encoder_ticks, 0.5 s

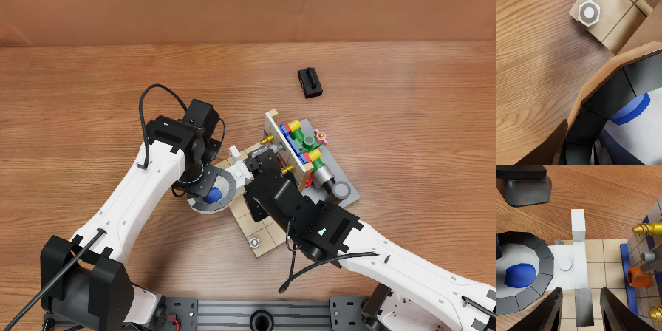R joints 52 74 50 -20 16 18, 263 18 183, 64 38 -67, 48 -87 -3, 32. L joints -20 92 75 -73 -1 2, 261 150 140, -1 2 -100, -40 -92 -2, 19. Camera 25 33 888, 36 0 -93, 0 -100 0
2643,2893,2622,1817,2229,2252,32,1820,3100,2897,1217,2038,2071,19

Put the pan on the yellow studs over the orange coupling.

2684,2799,2630,1679,2253,2278,33,1819,3096,2900,1221,2045,2086,0
